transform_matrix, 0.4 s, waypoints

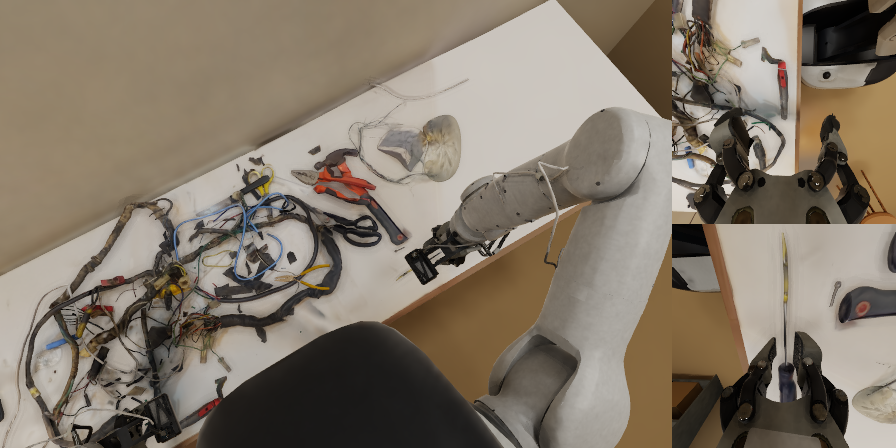R 253 -359 14, 0 26 -97, 100 -2 0, 23. L 236 287 105, -2 -42 -91, -100 4 0, 99. Camera 170 -41 1006, 26 -16 -95, -53 -85 0
right matrix: 0.016 1.000 0.002 0.253 0.966 -0.016 0.260 -0.359 0.260 -0.002 -0.966 0.014; gripper: 0.023
left matrix: -0.037 -0.999 -0.017 0.236 -0.907 0.040 -0.420 0.287 0.420 0.000 -0.908 0.105; gripper: 0.099

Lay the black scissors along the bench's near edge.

right matrix: 0.107 0.994 0.028 0.270 0.961 -0.110 0.253 -0.344 0.255 0.000 -0.967 0.074; gripper: 0.029
left matrix: -0.035 -0.999 -0.018 0.236 -0.907 0.039 -0.420 0.287 0.420 0.002 -0.907 0.105; gripper: 0.100
